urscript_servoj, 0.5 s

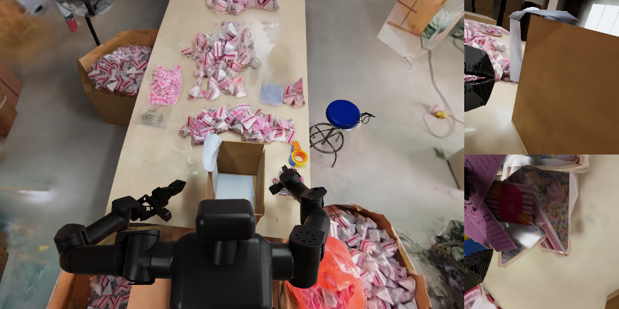R joints -49 -26 94 -35 34 8 19, 563 -361 54, 52 -15 -84, 73 59 34, 52. L joints -8 69 -52 -95 -27 -18 19, 413 212 256, 67 -66 -33, -44 0 -90, 0. Camera -96 -17 1546, 46 -1 -89, 1 -100 1
servoj([-0.8532, -0.4532, 1.6336, -0.6190, 0.5853, 0.1402, 0.3241]) # right
rq_move(115) # right
servoj([-0.1385, 1.1967, -0.9015, -1.6586, -0.4794, -0.3067, 0.3257]) # left
rq_move(255) # left

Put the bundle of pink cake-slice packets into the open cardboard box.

servoj([-0.8528, -0.4103, 1.6362, -0.5359, 0.5792, 0.1061, 0.3021]) # right
rq_move(118) # right
